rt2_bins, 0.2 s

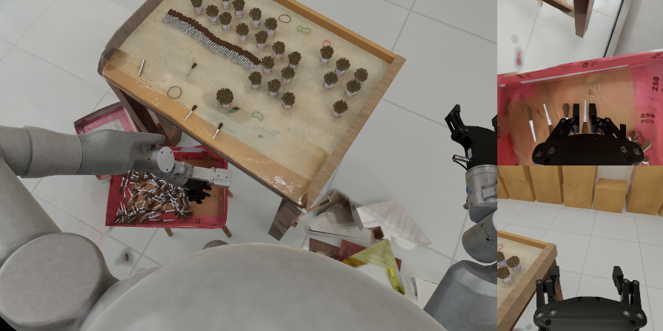R 568 -231 199, 95 15 -27, 16 -99 1, 69. L 283 255 -164, 12 -36 -93, -95 -30 0, 12. Camera 114 41 791, 29 13 -95, 42 -91 0

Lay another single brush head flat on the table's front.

0 128 128 128 128 128 128 0 129 128 126 128 128 128 209
